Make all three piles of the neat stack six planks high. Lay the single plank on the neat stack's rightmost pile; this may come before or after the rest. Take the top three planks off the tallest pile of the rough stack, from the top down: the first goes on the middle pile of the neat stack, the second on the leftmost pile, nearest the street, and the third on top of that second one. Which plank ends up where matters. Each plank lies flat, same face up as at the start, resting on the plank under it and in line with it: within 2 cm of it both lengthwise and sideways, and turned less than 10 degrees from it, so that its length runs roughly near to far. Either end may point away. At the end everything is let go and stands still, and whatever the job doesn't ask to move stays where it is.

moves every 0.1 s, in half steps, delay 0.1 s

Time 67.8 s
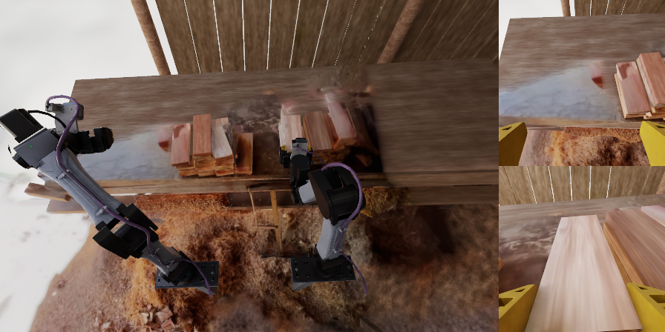C560 R539711397504522597600498496070 L383652366497564577600500504093

R378374492509500504490
R376402488506506503490
R377416487506510503490
R378424489507510505490
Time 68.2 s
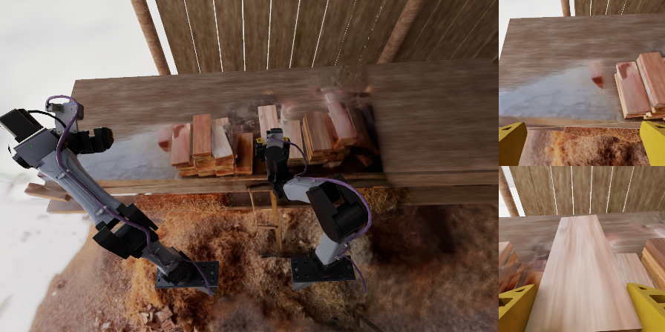C560 R513698395497522598600498504070 L383652366497564577600500504093

R374436494508510507490
R373462497507512505490
R370480494505512504490
R367482493505510504490
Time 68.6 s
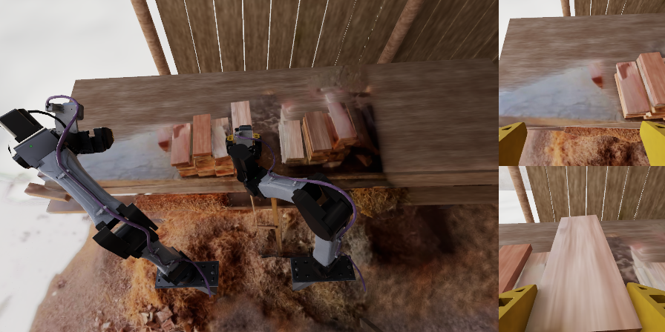C560 R487693393495520598600498506070 L383652366497564577600500504093

R367474493506510506490
R368468495507510508490
R366468496507510508490
R368478495506508506490
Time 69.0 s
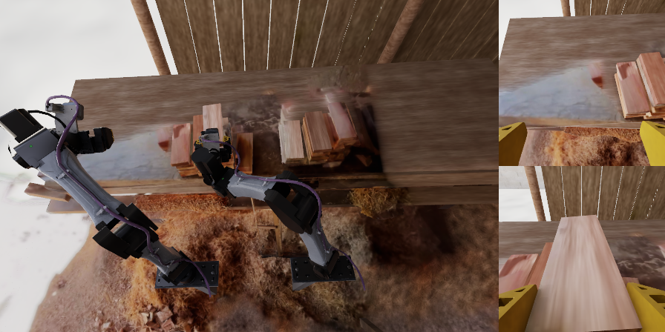C560 R460692391493519598600499508070 L383652366497564577600500504093

R367488493504508502490
R377512495503508501490
R384534495502508499490
R427560498501508497490
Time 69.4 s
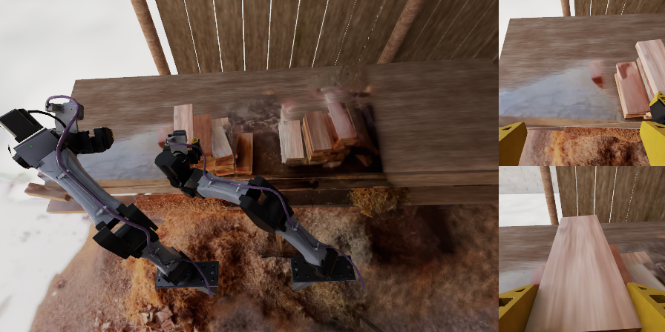C560 R434693389490518598600501510070 L383652366497564577600500504093

R464576502501510497490
R500562507501510497490
R509534511505512504490
R512494514508510509490
